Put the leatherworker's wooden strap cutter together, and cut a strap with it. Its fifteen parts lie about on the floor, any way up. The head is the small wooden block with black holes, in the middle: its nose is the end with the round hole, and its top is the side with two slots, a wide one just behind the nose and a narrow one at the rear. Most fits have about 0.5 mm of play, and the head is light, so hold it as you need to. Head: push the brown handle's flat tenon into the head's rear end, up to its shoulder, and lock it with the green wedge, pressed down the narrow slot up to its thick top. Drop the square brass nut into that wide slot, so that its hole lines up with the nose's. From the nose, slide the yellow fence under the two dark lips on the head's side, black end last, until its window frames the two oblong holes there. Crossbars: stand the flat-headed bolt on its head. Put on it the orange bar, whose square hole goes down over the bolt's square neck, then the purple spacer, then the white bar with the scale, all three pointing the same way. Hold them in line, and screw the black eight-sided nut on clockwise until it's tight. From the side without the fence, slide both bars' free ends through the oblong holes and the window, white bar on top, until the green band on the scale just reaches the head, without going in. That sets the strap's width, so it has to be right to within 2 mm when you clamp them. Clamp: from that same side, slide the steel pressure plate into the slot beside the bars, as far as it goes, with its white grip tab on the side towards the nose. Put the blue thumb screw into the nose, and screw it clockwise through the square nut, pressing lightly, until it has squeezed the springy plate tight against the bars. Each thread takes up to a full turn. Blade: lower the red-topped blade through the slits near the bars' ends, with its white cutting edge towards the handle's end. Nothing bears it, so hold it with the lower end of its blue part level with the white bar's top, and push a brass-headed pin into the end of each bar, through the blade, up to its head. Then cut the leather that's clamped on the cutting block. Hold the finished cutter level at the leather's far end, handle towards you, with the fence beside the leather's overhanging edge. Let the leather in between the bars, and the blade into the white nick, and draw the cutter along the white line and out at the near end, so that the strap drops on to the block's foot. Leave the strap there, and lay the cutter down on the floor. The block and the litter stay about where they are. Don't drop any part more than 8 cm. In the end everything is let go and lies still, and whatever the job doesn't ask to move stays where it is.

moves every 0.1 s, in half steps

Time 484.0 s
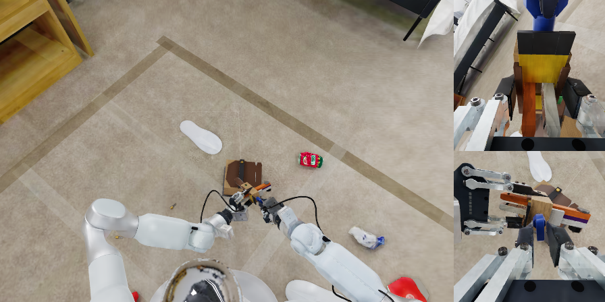C564 R543803340460569560578491562014e636730232 L538816354561532572532574440044e412743303

R497502497500500500487
hold
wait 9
R499500498498500501514
R499500498498500501511
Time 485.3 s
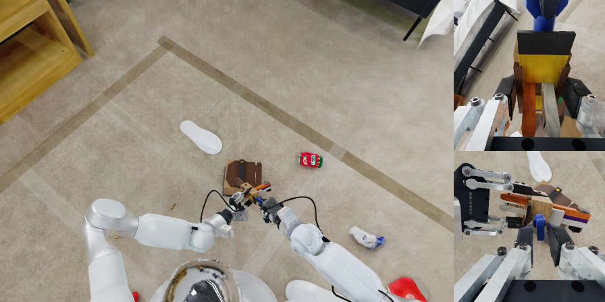C564 R542803339460569560578491562019e636730232 L538816354561532572532574440044e412743303

R499500498500500500508
R504500502
R505500503
R504498505
R503498503
R506500500
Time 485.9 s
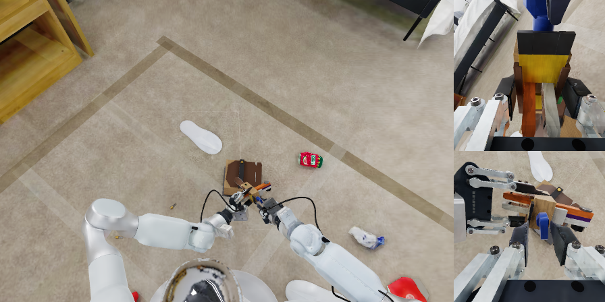C564 R542803339460569560578491562024e636730232 L538815354561532572532574440044e412743303

R507500499
R507500499
R506498500e506474510
R504496502500500500476e506478510
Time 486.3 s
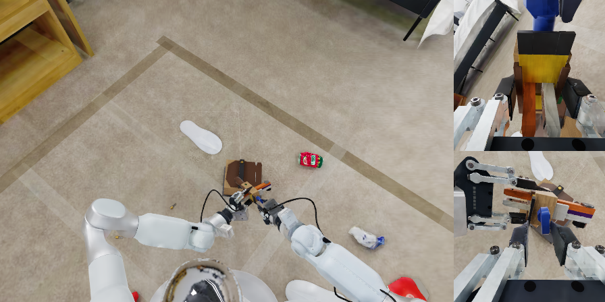C564 R543804338460570560578492562020e636727232 L538815354561531573532574441044e412743303

R505496503502500499476
R501496504503500500485
R496496501501500502493
R494496500500500500493
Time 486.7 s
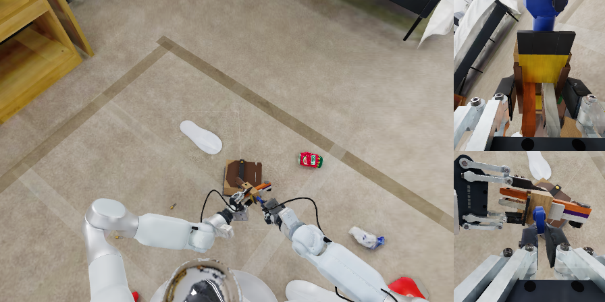C564 R544804339461570560578491561008e637726233 L538815354562531572532574441044e412743303

R496496501500500500493
R496496501
R496496501
R496496501
R496496501
R497496500
R497498500
R497498500
R497498500
R497498500
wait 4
R497498500493510511493
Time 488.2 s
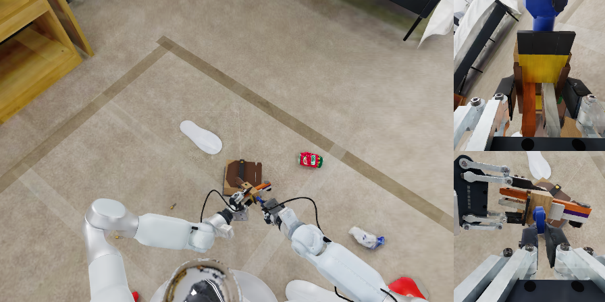C564 R544804339461570560580493560008e636727232 L538815354561531572532574441044e412743303

R497498500488520520493
R497498500487524524492
R500498500487526524492
R500500500485526523491e500500500
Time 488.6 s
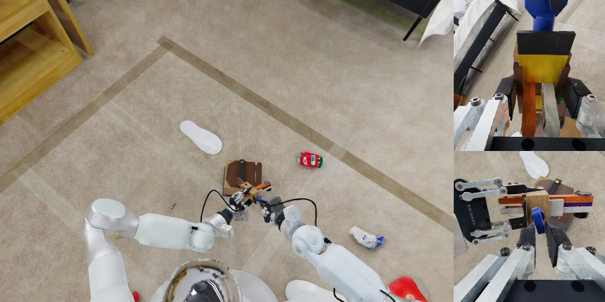C564 R543804339460569560589513545012e636728231 L538815354561531572532574441044e412743303

R500500500485526523490e500498503
R500500500485524523489
R500500500485524523488
R500500500490514513487
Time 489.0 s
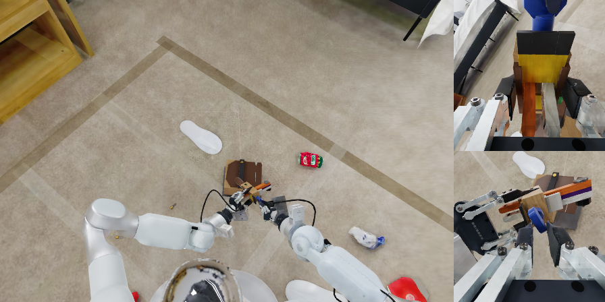C564 R543803339460569560591530527015e636729230 L538815354561532572532574441044e412743303

hold
hold
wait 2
R500502500500500500522
R500502500500500500522
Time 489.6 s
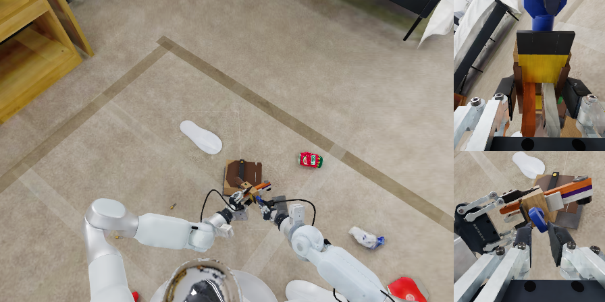C564 R542803338459568560591532526023e636730230 L537815355561532573532574441044e412743303

R502502499500500500518
R510506502500502497506 L503498497
R514510501 L503494500
R511508501 L503494500
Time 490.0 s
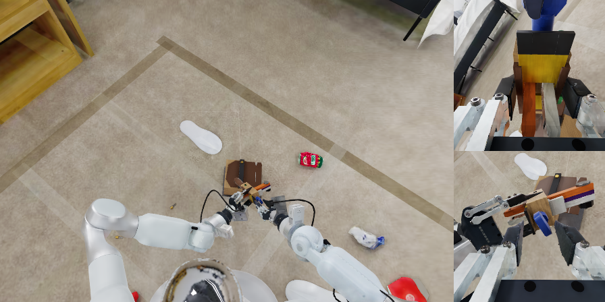C564 R542802339458568560591532526035e636728230 L537816354561532572532574440044e412743303

R507508499 L503494500
R514490486 L503494500
R521472472 L503496500
R523462465
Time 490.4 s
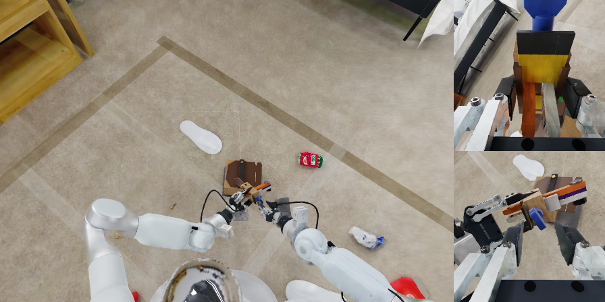C564 R545798336459567562591534524035e638715233 L538816354561532572532574440044e412743303

R522466461499496496500
R515488469498492491500
R510500484496496493500
L493498501490500495490
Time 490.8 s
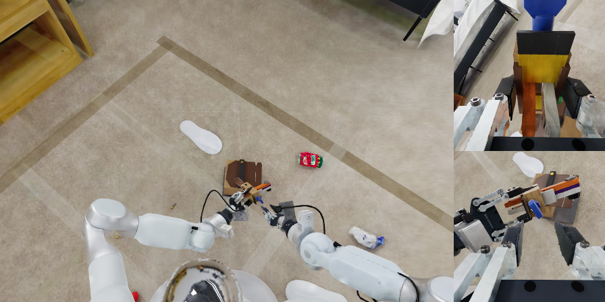C564 R548796332459569560591531526035e636688244 L538816354561532572532574440044e412743303

R497498500 L484496500481498490490
L474496504474496485490
L474496501470496481490
L471494503468496480490
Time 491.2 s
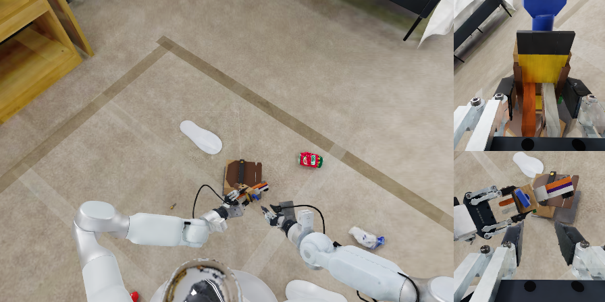C564 R548796332460569560591531526035e636688244 L534816353565539566542555427044e404741300

L471494503468496480490
L471492503469496479490
L473494502469498479490
L472496501468498480490
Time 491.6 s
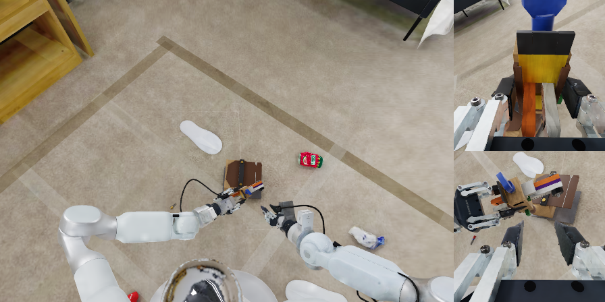C564 R547796332459569560591531526035e636688244 L530815352570543557549529418044e396738295

L471496503468496480490
L470494507468496480490
L470496505468496480490
L468498506469496482490
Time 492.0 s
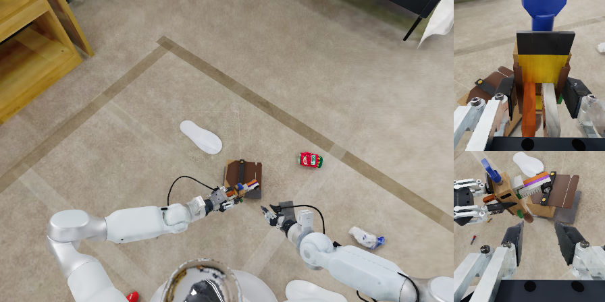C564 R547796332459569560591531526035e636688244 L526814351575545549553504415044e391736291

L470498505469496482490
L470498505469494479490
L470498505469496479490
L470500502468496480490
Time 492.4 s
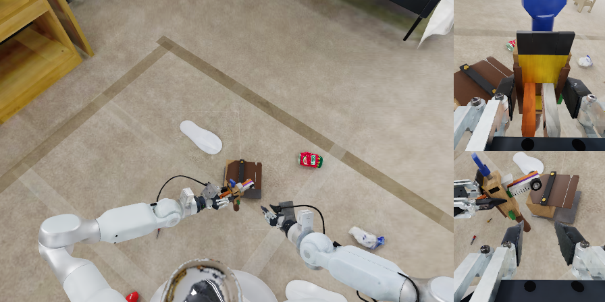C564 R547796332459569560591531526035e636688244 L521813350581544539553473420044e386736287

L468498506468496480490
L469498503468496480490
L467500504468496480490
L469500503468496480490
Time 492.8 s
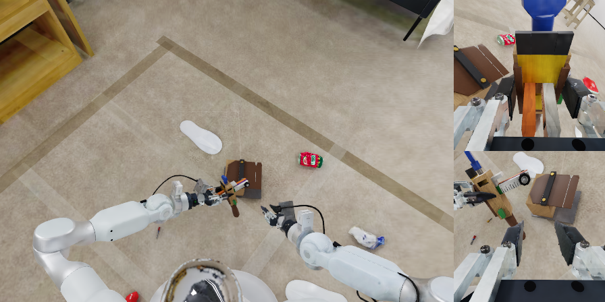C564 R547796332459569560591531526035e636688244 L517811349586540531549450429044e383736284

L469500503468496480490
L469498503468496480490
L468498506468496480490
L473500505472496482490
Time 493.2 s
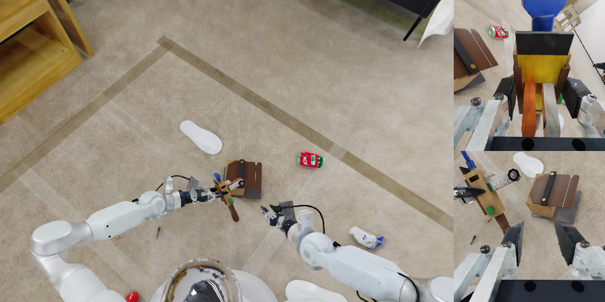C564 R547796332459569560591531526035e636688244 L512810348591534524542428445044e382737282

L474500504476496487490
R480512498510496499513 L484500500486498493490
R463526497520492499513 L491498502
R447540487523492502509
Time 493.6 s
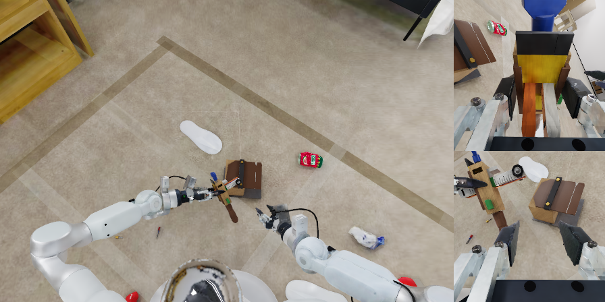C564 R542799331458564564590524536046e638705237 L509810348592531522539421453044e382737281

R444542493525494505500
R459528501518500509500
R455534494517496504500
R449538496526490499500
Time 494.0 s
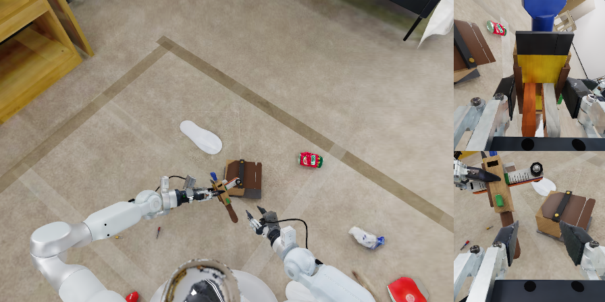C564 R533805331454552572588518544047e633735221 L509809348592531522538420453044e382737281

R457538489515494503500
R465536493511496501500
R463528497516492500500
R464532494514494501500
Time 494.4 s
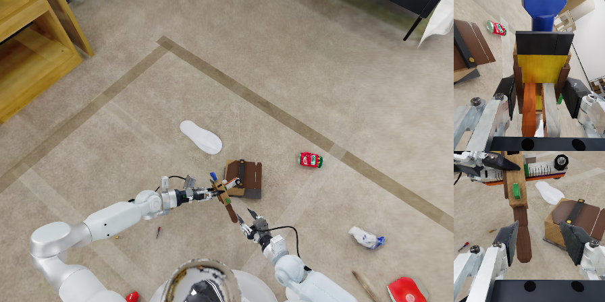C564 R525811330450543575586512550047e627747217 L509809348592531522538420453044e382737280

R473528496513496500500
R483516496
R487514498503498500500
R486510499507496499500
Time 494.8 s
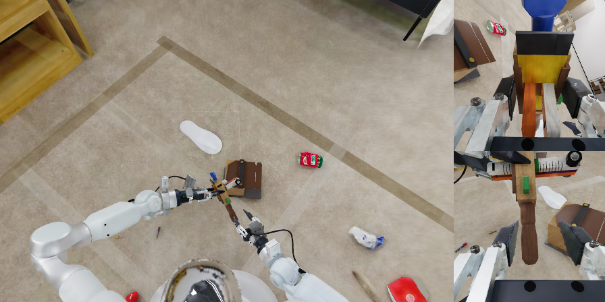C564 R521813329449539577585508553047e624752216 L509809348592531522538420453044e381737280

R486514499506496500500
R489514499506498500500
R489510499506498500500
R487512498506498500500
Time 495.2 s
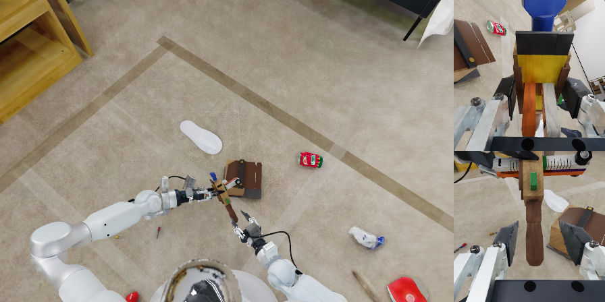C564 R519815329447535577584506555047e622755216 L509809348592531522538420453044e381737280

R489510499
R493508498
R497502500
hold
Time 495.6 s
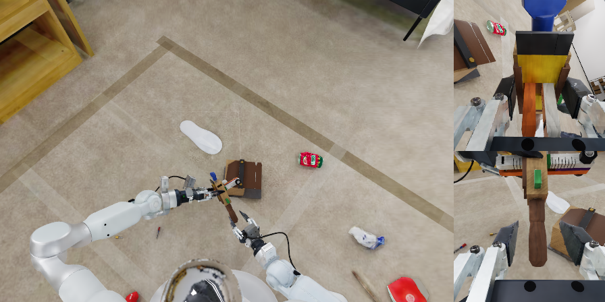C564 R518816329447534578583505555047e621757216 L509809348592531522538420453044e381737280

hold
R487508516
R481514530
R485510526
R488508520
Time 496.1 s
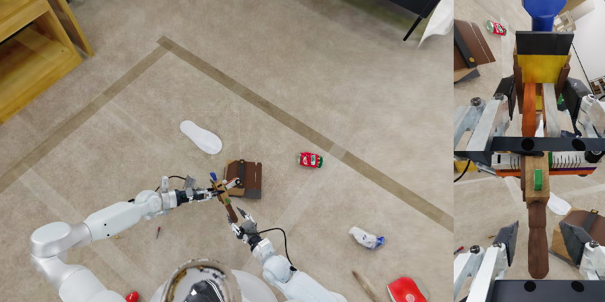C564 R515818333447534578583505555047e618761217 L509809348592531522538420453044e381737280

R487510519
R487510519
R489508515
R491506511500498500500
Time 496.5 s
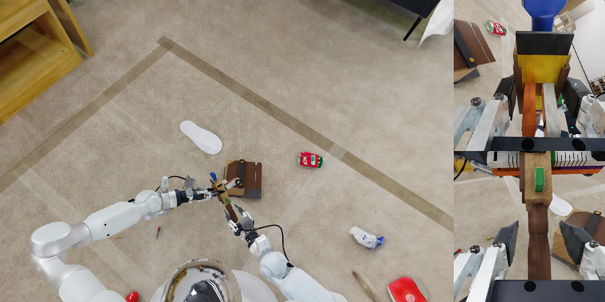C564 R513820336447534578583505555047e616764219 L509809348592531522538420453044e381737280

R491506511
R493506511
R492506512
R493506511
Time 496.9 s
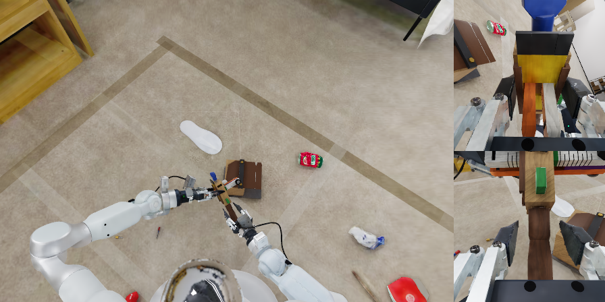C564 R511820339446534577583505555047e614766220 L509809348592531522538420453044e381737280

R497504505500500500460
R498502501500500500460
R499502498500500500463
R500502500500500500477
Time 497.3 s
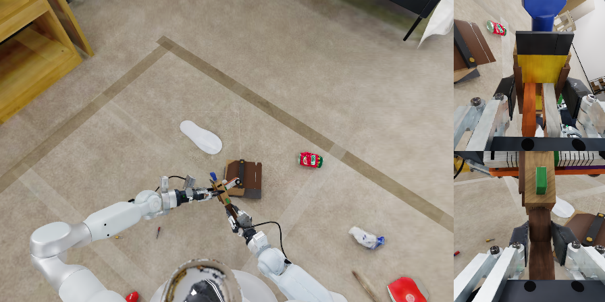C564 R511821339446534577583505555024e614767221 L509809348592531522538420453044e381737280

R500502500499500498477
R500500500499500498477
hold
hold
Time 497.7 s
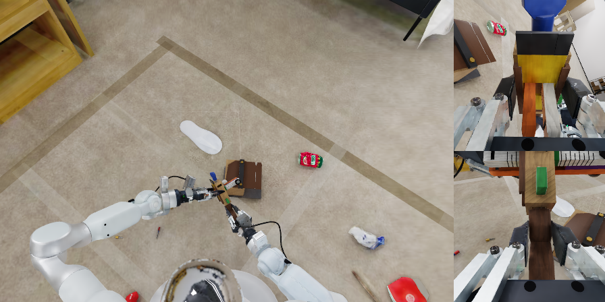C564 R511821339446534577583505555024e613767221 L509809348592531522538420454044e381737280

hold
hold
L502500499500500500521
L502500499500500500521
L500500500500500500519
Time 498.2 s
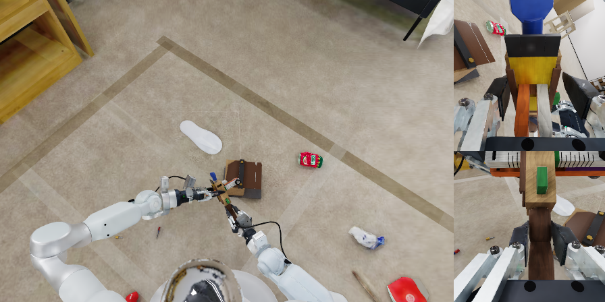C564 R511821339447535577583505555024e614767221 L509809348593531522538420453059e381737280

L500502500500500500508
hold
L498504501
L498504501
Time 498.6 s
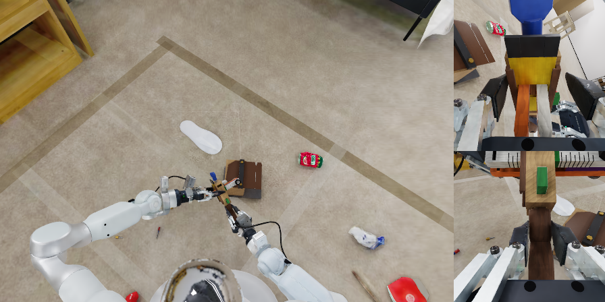C564 R511821339447535577583505555024e614767221 L509809348593530522538420453064e381737280

hold
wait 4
L474494491500500500507
L446486483500500500507
L428482483498500501505
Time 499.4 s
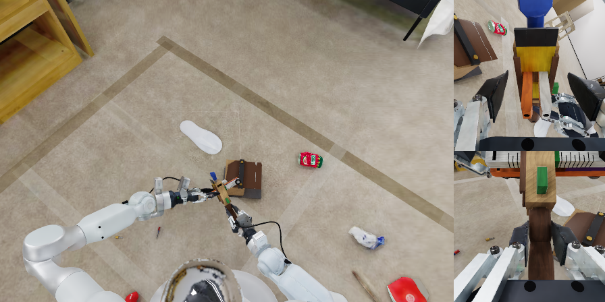C564 R511821339447535577583505555024e614767221 L502808346593531522538420454069e378735277

L430478483
L453482488
L462508480506506508460
L464524467510512512460
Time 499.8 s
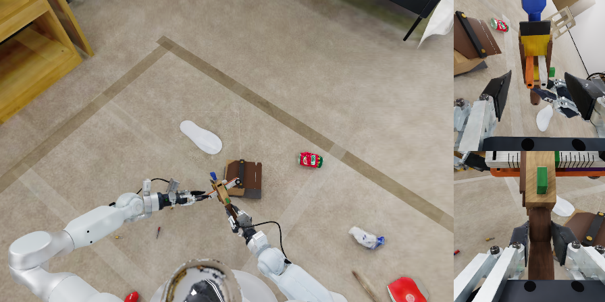C564 R511821339447535577583505555024e614767221 L492808342592533520539422450052e374731272

L477546470513514518467
L495560475515516524486
L507542484511512517500
L504542483512512514500
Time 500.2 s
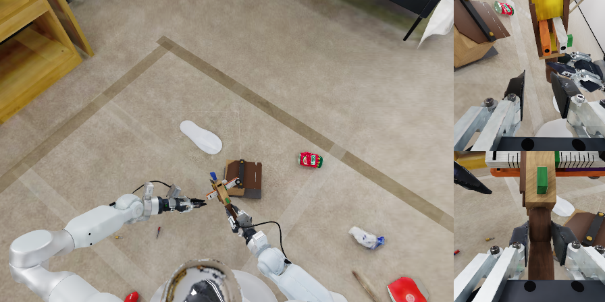C564 R511821339447535577583505555024e614767221 L490817337589543515542432441029e374730273

L502558477517516520500
L501542483510512515500
L498538486512514514500
L494554484517520520500
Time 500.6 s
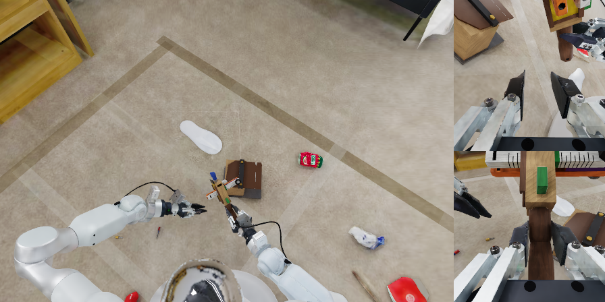C564 R511821339447535577583505555023e614767221 L490829332584553509542445428029e376731276

L495562478519522523500
L493558480521522522500
L492556481521522519500
L490554482521524519500
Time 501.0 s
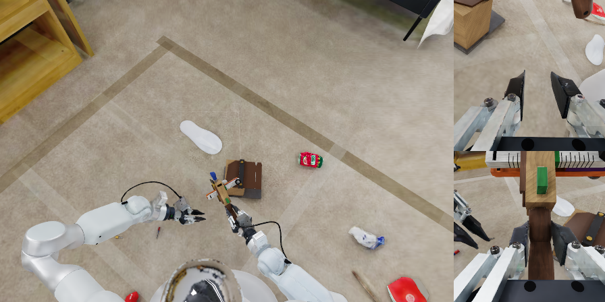C564 R511821339447535577583505555023e614767221 L487842328576565504535464414029e379732280

L487550485521524519500
L487546488520524517500
R501494507509498498490 L484546487520526517500
R502488514519494494490 L484544490521526516500
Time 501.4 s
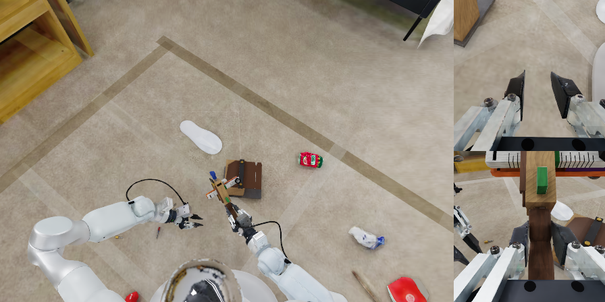C564 R511819340446531578582501557023e614767221 L484852325568574501521481404029e382732284

R503488519526494491490 L482540491520526514500
R504488520529494488490 L481538490520528514500
R504488523529494488490 L480536496520528514500
R504486526529494488490 L480534496519528513500
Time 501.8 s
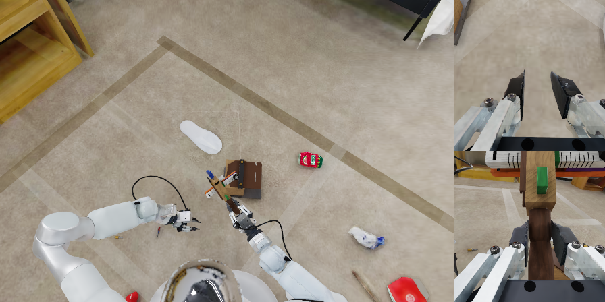C564 R511814345443517581578481559023e613768224 L480860323560580498501497400029e386732288

R504486526529494488490 L479532497519528513500
R504486526529494488490 L476530497519530513500
R504486526531494487490 L476526497519530510500
R505486527532494488490 L477526498518530509500
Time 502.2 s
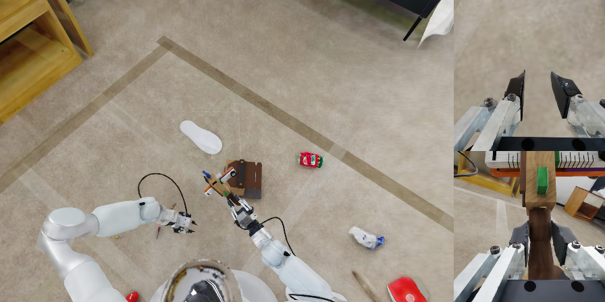C564 R511809350440503580572460556023e611770228 L475867322552585497478510403029e389731292

R505486527531494490490 L475526498516530510500
R506488529529494488490 L474522501516532510500
R506486529529494488490 L473520502516532510500
R507484530531494490490 L473520502516532510500
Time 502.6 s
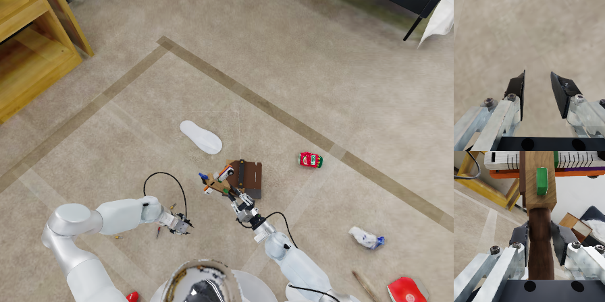C564 R511804355434490575565442549023e609773233 L469872322545589495455518413029e392730295

R507484530531496490490 L472518501513532510500
R509484532529496488490 L470518502513532510500
R506482532531496490490 L467516504513534510500
R507480533532496488490 L467514502512534508500
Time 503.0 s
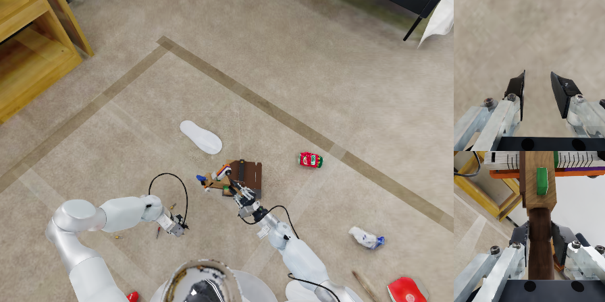C564 R511799360429479567557426537024e606775240 L463875322537592494433522429029e395729298

R507486530526496491490 L467512504511534509500
R511486528523498493490 L464510504511534509500
R508494519512500495490e506490535 L462506508509534508500
R506502510e516482528 L458504507508534509500
